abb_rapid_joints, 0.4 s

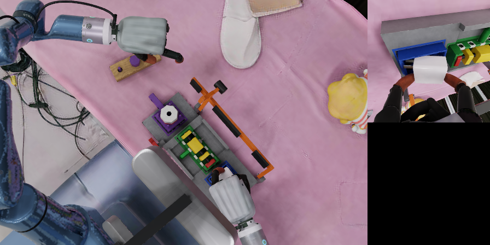R joints 50 -97 -11 -58 -111 75 -23, 344 -48 81, 56 24 -79, 1 95 30, 50, tips 29 96 123, 23 137 140, 4 69 73, -14 77 68, -33 79 67. L joints -38 -75 7 -49 107 87 -30, 409 262 210, 19 -45 -88, 57 -67 47, 54, tips -17 86 128, -3 132 151, 7 71 81, 25 77 72, 45 80 77. Camera 223 -9 1374, 10 11 -99, 74 -67 0
T_ROB_R: MoveAbsJ [50.2,-97.2,-11.2,-58.1,-110.6,75.0,-22.8], vmax, fine, tool0;
T_ROB_R: g_MoveTo 50.0;
T_ROB_R: Set_thumb [28.7,96.0,123.4];
T_ROB_R: Set_index [22.6,137.4,140.5];
T_ROB_R: Set_middle [3.6,69.1,73.4];
T_ROB_R: Set_ring [-13.6,77.3,67.6];
T_ROB_R: Set_little [-32.5,79.4,67.3];
T_ROB_L: MoveAbsJ [-37.8,-75.3,7.5,-49.5,107.3,87.2,-29.9], vmax, fine, tool0;
T_ROB_L: g_MoveTo 53.9;
T_ROB_L: Set_thumb [-16.6,85.6,127.8];
T_ROB_L: Set_index [-3.2,132.4,151.4];
T_ROB_L: Set_middle [7.0,71.3,80.7];
T_ROB_L: Set_ring [24.7,76.8,71.6];
T_ROB_L: Set_little [45.0,79.6,77.0];

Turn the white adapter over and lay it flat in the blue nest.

T_ROB_R: MoveAbsJ [50.3,-93.3,-10.2,-63.9,-109.5,76.2,-22.4], vmax, fine, tool0;
T_ROB_R: g_MoveTo 0.0;
T_ROB_R: Set_ring [-13.6,77.3,67.5];
T_ROB_L: g_MoveTo 60.7;
T_ROB_L: Set_thumb [-16.6,85.9,127.5];
T_ROB_L: Set_index [-3.1,132.0,151.3];
T_ROB_L: Set_little [45.1,79.6,77.2];
